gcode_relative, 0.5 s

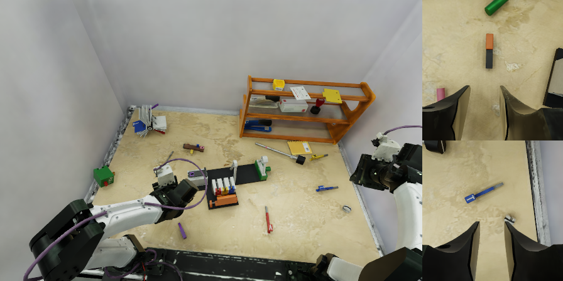R 293 -439 190, 65 -11 -75, -17 -99 0, 31. L 244 244 42, 70 42 -58, 50 -86 -2, 37. Camera -83 53 819, 62 4 -79, 8 -100 2

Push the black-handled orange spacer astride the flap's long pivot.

T1 G91 G1 X0.0 Y0.0 Z0.0 A0.0 B0.0 C0.0 S31.2
T2 G91 G1 X0.5 Y-0.6 Z0.2 A0.0 B0.0 C0.0 S36.4
